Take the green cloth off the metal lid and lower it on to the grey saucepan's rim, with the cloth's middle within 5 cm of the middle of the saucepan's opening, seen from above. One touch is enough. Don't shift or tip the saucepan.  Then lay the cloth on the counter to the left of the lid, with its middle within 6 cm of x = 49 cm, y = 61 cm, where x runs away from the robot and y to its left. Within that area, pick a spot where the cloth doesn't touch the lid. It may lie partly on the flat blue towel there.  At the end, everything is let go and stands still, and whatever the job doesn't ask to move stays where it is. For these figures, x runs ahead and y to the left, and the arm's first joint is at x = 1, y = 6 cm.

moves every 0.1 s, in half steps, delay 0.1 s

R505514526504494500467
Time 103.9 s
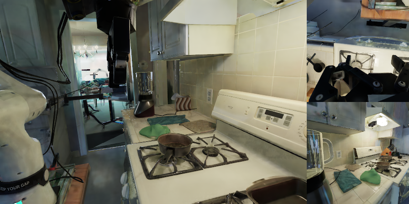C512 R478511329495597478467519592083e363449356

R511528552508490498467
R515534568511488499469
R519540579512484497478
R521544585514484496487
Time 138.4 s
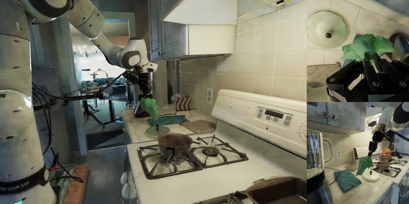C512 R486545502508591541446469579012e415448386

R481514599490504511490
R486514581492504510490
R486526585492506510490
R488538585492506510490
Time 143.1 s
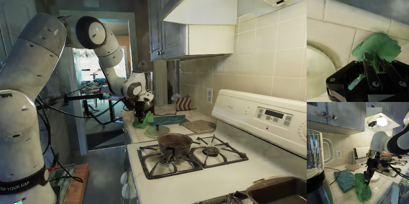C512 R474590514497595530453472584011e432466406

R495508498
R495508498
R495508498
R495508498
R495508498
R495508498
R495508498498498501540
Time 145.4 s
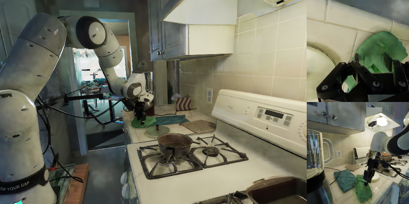C512 R473591513497596529452473584052e432466406

R498474495
R503444492
R507416486
R517384488
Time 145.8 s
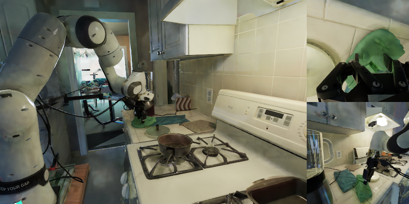C512 R474588514497595530452472583052e432465405

R524362491
R530354499
R534356507
R521402503
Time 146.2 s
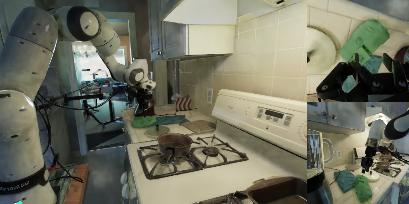C512 R479569515498595530452473584052e429460401

R509448500
R500488496
R495506494
R494508492
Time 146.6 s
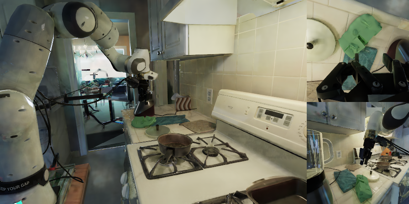C512 R482558516498595530452473583052e427459399

R495508494
R495508494
R495508494
R495506494
R495506494
R498506495
R498506495
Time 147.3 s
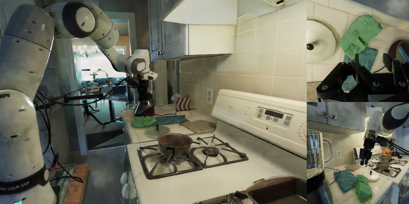C512 R481559516497596529452473584052e427459399

R498506496
R498504496
R498504496
R498504496
R498504496
R498504496
R498504496
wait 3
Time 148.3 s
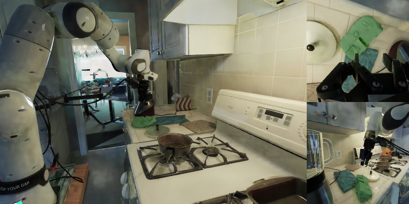C512 R481559515497596529452473584052e427459399

hold
hold
hold
hold
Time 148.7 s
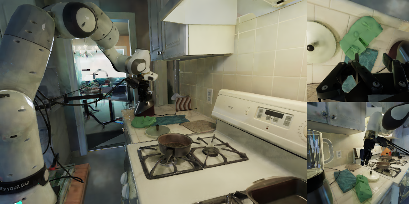C512 R481559515496596529452473584052e427459399

hold
hold
hold
hold
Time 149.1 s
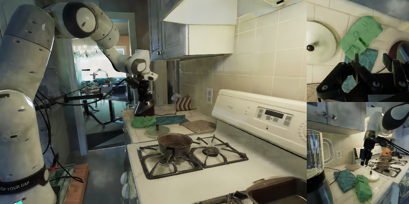C512 R481559515496596529452473584052e427459399

hold
hold
hold
hold
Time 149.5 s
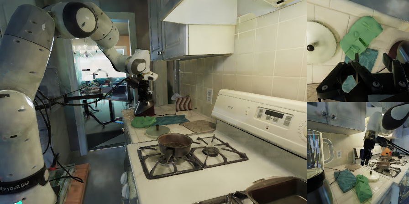C512 R481559515496596529452473584052e427459399

done
